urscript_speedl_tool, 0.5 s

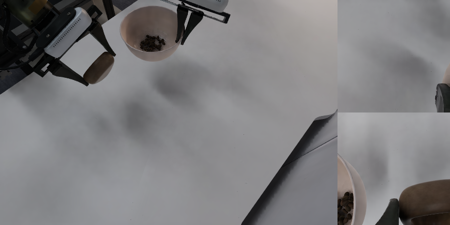R -152 386 308, 54 82 -16, -67 31 -67, 76. L 27 396 395, -31 81 -50, -95 -22 23, 4. Camera 545, 0 89 46, 100 0 0

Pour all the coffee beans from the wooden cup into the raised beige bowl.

speedl(in_tool([-0.055, 0.023, 0.034, -0.22, -0.54, 0.36]), a=5) # right
rq_move(164) # right
speedl(in_tool([-0.011, -0.005, 0.013, -0.04, -0.02, 0.05]), a=5) # left
rq_move(255) # left
